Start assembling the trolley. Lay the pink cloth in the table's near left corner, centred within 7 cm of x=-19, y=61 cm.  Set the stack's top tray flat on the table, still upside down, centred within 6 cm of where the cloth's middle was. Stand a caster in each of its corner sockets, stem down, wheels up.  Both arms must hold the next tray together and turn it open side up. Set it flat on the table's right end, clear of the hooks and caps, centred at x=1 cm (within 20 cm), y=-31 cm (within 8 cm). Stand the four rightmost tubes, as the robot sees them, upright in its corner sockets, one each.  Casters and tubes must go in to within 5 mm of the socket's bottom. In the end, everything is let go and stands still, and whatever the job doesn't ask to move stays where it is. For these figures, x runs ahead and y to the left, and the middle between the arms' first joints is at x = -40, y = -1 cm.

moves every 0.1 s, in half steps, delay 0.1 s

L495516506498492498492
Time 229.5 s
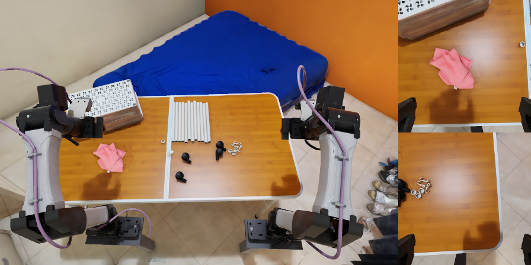C558 R586661352499589546600502498090 L405660352498588547600502500090

L489530511497482494492
L484544516495476491500
L481546524497470492500
L475558528495466491500
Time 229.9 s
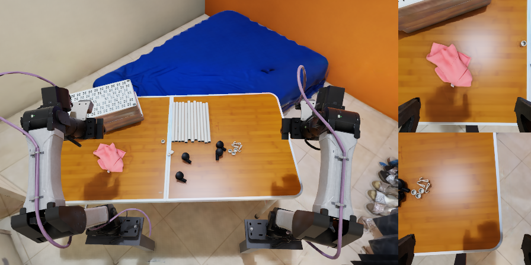C558 R586661352499589546600502498090 L405665353499590544600498507082

L473572529493462489500
L475562526493468491500
L473566525493466491500
L473568525493464493500
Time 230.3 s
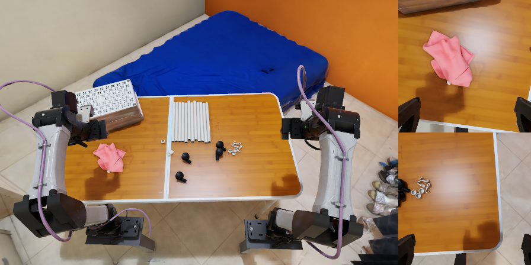C558 R586661352499589546600502498090 L402676355497593537597494522082

L476562522493466493500
L476568522491466493500
L473572523493464493500
L476566520492466495500
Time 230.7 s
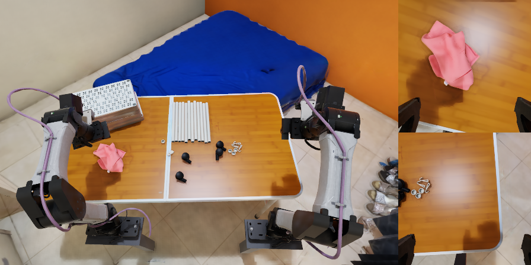C558 R586661352499589546600502498090 L400687357496595530593492537082

L474572519490464495500
L474572521490464497500
L474568517490466497500
L474574513488466497500
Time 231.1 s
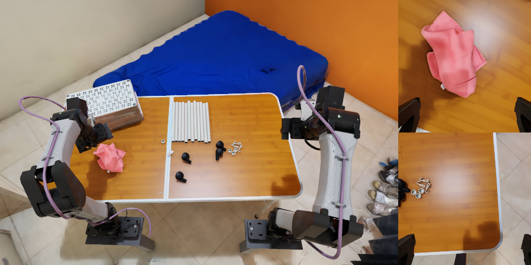C558 R586661352499589546600502498090 L397699359496597523586492551082

L474570513490466499500
L477568512490466499500
L481548508492474499500
L483540504492480499500
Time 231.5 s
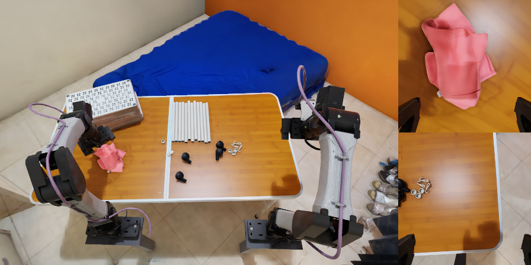C558 R586661352499589546600502498090 L395708361495599516578494562082

L486536501492484501500
L486538499490486501500
L488536497490488501500
L490532495492488499500
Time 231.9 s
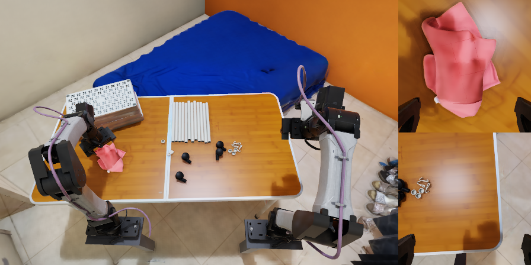C558 R586661352499589546600502498090 L394714362495599512573495568082

L490528495492490499500
L491526493492490499500
L493528491490492499500
L493528491490492501500
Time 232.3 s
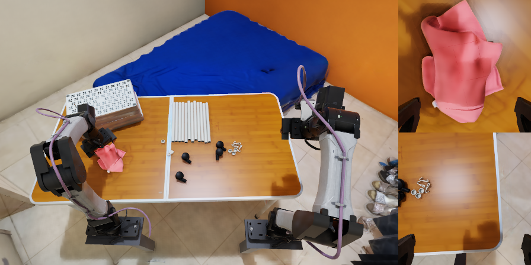C558 R586661352499589546600502498090 L393718362495599510570496571082

L493520491492492501500
L493514493494494501500
L493508493496496502500
L493508493
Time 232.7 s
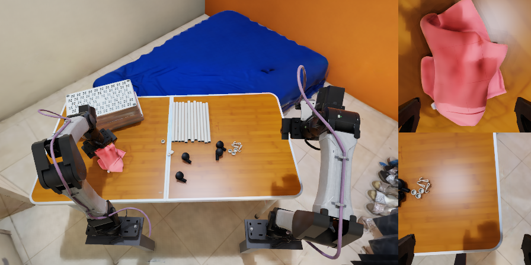C558 R586661352499589546600502498090 L393720362496600508569497572082

L495508491496496502500
L495508491496496502500
L495508491
L497508492
L499506494
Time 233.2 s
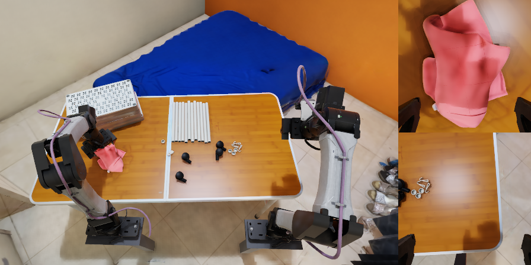C558 R586661352499589546600502498090 L392720362495600507568498573082

L500504496
hold
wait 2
L502516500
L502534500
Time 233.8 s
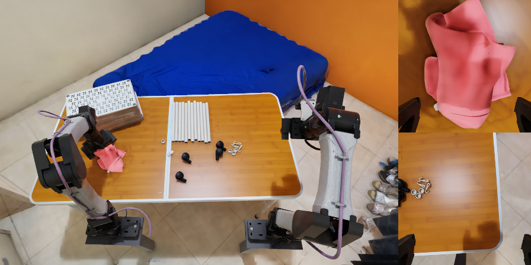C558 R586661352499589546600502498090 L392721361495600506568499573082

L502546500
L500550504
L499542512
L496536516
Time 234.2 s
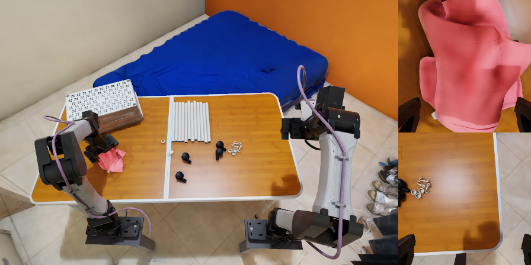C558 R586661352499589546600502498090 L392729359495600503568501574082

L496524516
L497520514
L499520510
L499524506
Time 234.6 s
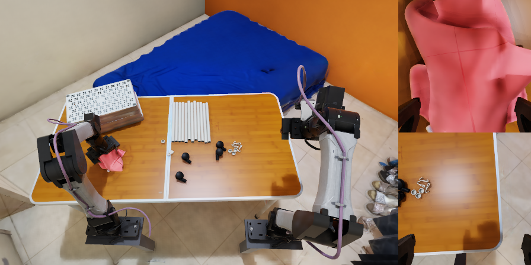C558 R586661352499589546600502498090 L392732361495600505568500574082

L500524504
L499516506
L499514508
L499516508
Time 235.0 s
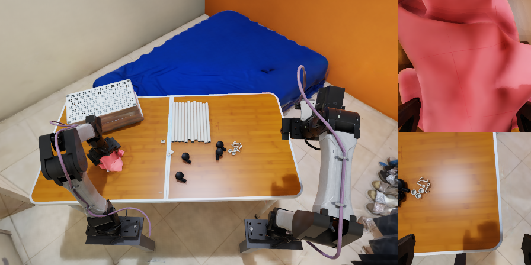C558 R586661352499589546600502498090 L392736360495600505568500574082

L499516508
L501514508
L501514506
L501514506
L501514506
L501514506
L501514506
L501514506
L501514506502502500492
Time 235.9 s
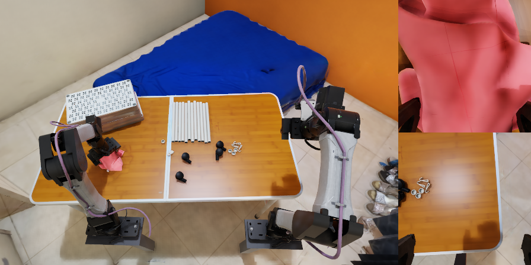C558 R586661352499589546600502498090 L392736360494600505567500574082

L501514506502502498492
L503514506502502498484
L505514507500502496484
L506514505500502496484
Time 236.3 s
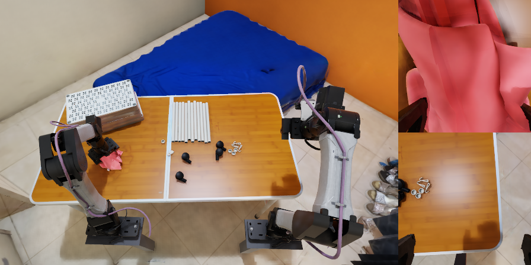C558 R586661352499589546600502498090 L391736361493600505567501574066

L506514505500502496484
L508514505500502496484
L508514503500502496484
L508514501499502494484
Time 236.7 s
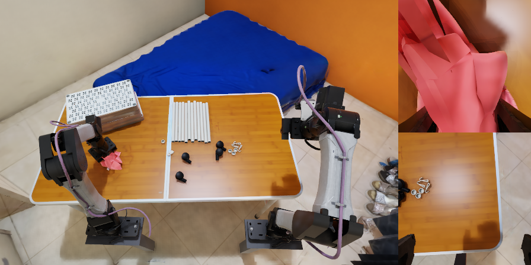C558 R586661352499589546600502498090 L391736361492599506567501574046

L510514499499502494484
L512514501499502494484
L512514501499502494484
L512514501499502494484
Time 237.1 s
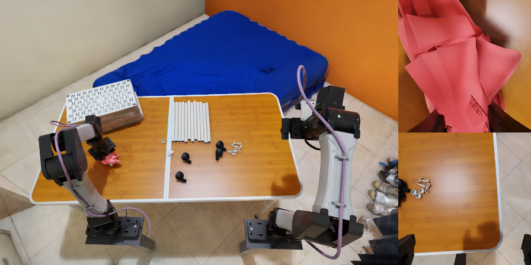C558 R586661352499589546600502498090 L390736361491599506567502574026

L512514501501502494485
L512514503501502494486
L512514503501502494492
L512514503501504492489
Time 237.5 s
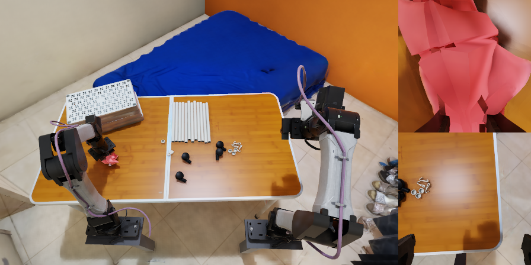C558 R586661352499589546600502498090 L390736361491599505567502574020

L512516503501504492492
L512514503501504492492
L512514503501502492490
L512514503501502492490
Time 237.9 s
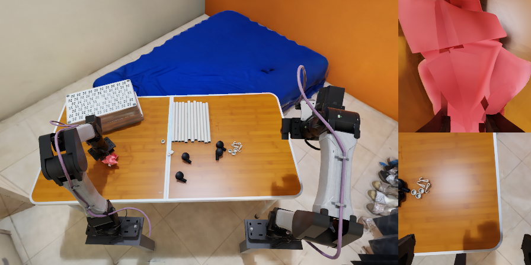C558 R586661352499589546600502498090 L390736361491599505567502574020

L512516503501502492490
L512516503501504492490
L512514503501504492490
L512514503501504492490
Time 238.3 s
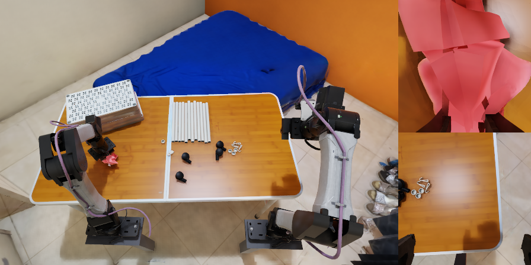C558 R586661352499589546600502498090 L390736361491599505567502574019

L512516503501502492490
L512514503501502492490
L512514503501502492490
L512514503501504492490
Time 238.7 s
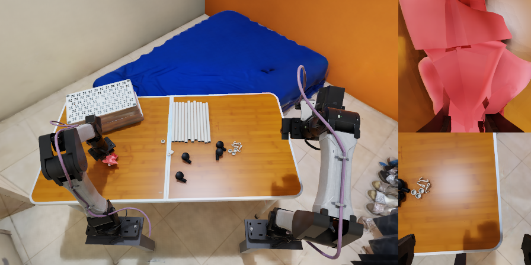C558 R586661352499589546600502498090 L390736361491599505567502574019

L512516503501504494490
L512516503501504494490
L512514503501502492490
L510470501501504492490
L510424501499504492490
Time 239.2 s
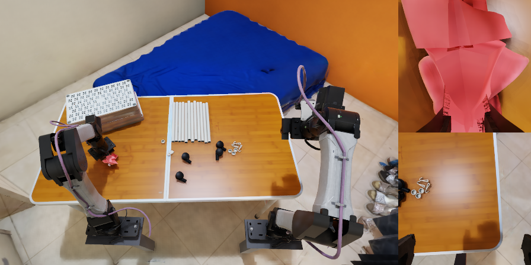C558 R586661352499589546600502498090 L390735361491599505567502574019

L475402487499512492490
L440388476503522494490
L419414464504528496493
L422446458500534496494
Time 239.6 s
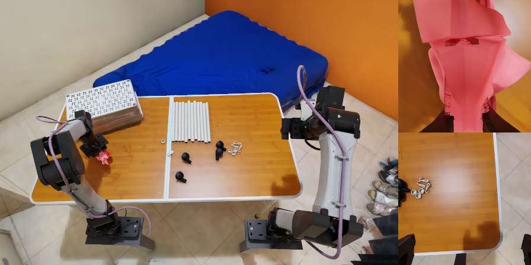C558 R586661352499589546600502498090 L386727360494600505568500574016

L433470463500538496494
L459474484502534496490
L453476489504534496490
L445478490506536497504
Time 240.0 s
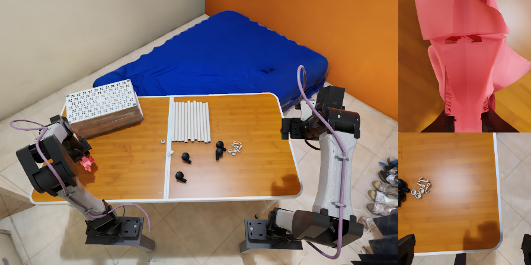C558 R586661352499589546600502498090 L371722351494600504575502566015

L431482485506538497500
L447488489504530496500
L449488489506534497500
L447486491506538497500
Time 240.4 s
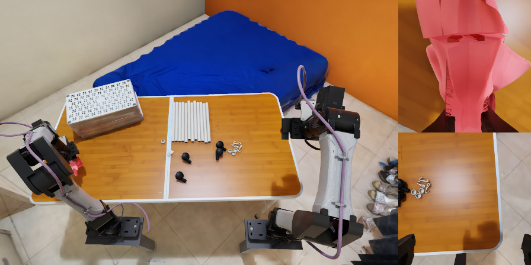C558 R586661352499589546600502498090 L361721347495600504580502559014

L433484487508540499500
L445486490506532499500
L447486491508534499500
L443488492508538499500
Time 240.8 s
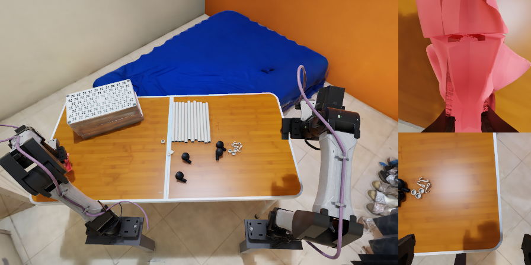C558 R586661352499589546600502498090 L351721343496600505587501549014

L431486489508542499500
L447488491508534499500
L448500493508536501500
L448512493508538499500
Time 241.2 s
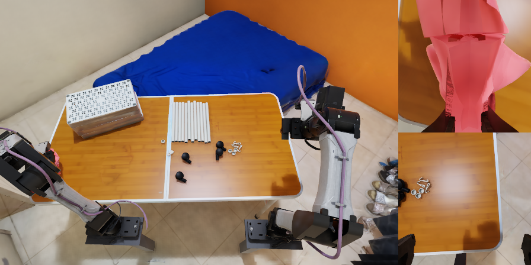C558 R586661352499589546600502498090 L339721338496600506593502537014

L440520494510540499500
L452512497510532501500
L471516507510524503500
L486518521512520503500
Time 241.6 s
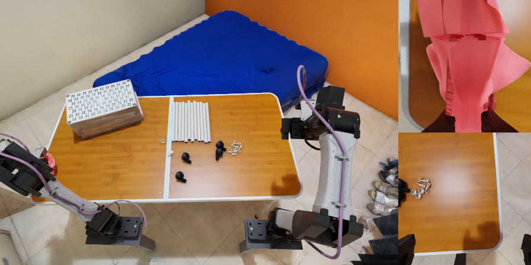C558 R586661352499589546600502498090 L333726334499600505597500526014

L491526525512516503500
L496532522510512501500
L500530520508508499500
L498522520508508499500
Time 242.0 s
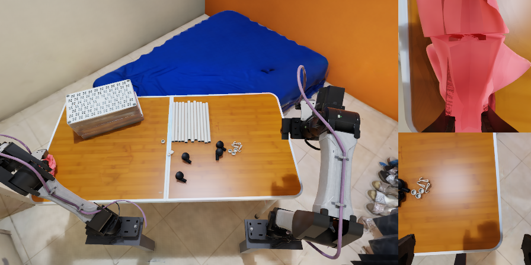C558 R586661352499589546600502498090 L331730334497600506598501520014

L498518520510508499500
L500516518510506499500
L502520518508506499500
L502524516508506497500
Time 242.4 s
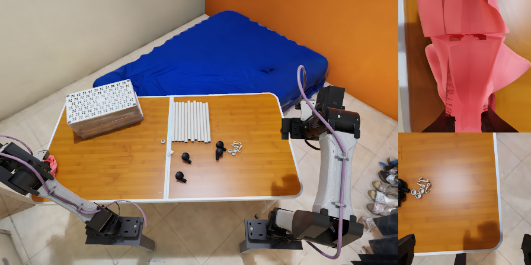C558 R586661352499589546600502498090 L330733334497600507598502520014

L504522517506506497500
L505520515506506497500
L509518515506508497500
L509518513507506495500
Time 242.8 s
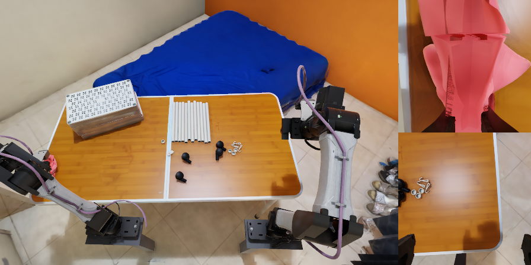C558 R586661352499589546600502498090 L329733335495600508598503520014

L509516513507506495500
L509516513505506494500
L509514511505506494500
L509512509505504494500
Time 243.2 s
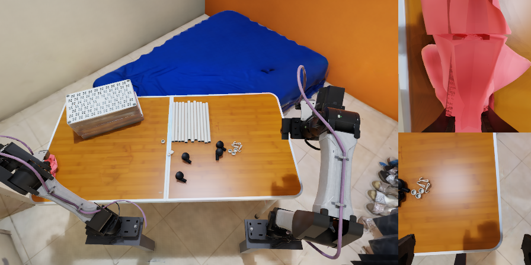C558 R586661352499589546600502498090 L329734335495600509598503519014

L507512507505504494500
L507510507504504496500
L507508507
L509508507
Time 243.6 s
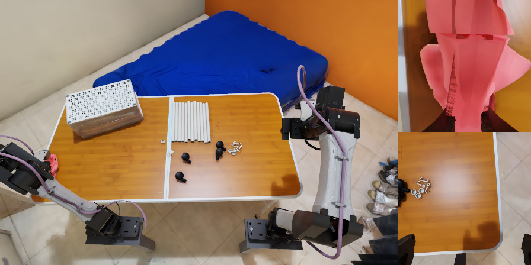C558 R586661352499589546600502498090 L329734335496599509598503517014

L508506505
L508506505
L508506503
L508506503
